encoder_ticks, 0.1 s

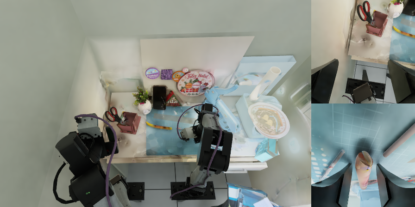R joints -14 99 55 -46 0 -118, 280 -270 15, 0 0 -100, 97 25 0, 42. L joints 36 44 87 -80 22 16, 141 205 352, 82 13 -56, 15 -99 0, 87. Camera -84 -14 985, 51 2 -86, -1 -100 -2
1888,3179,2672,1527,2045,703,42,2456,2549,3040,1132,2301,2234,87

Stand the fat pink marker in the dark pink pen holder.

1886,3194,2667,1542,2045,706,42,2456,2549,3040,1132,2301,2234,87
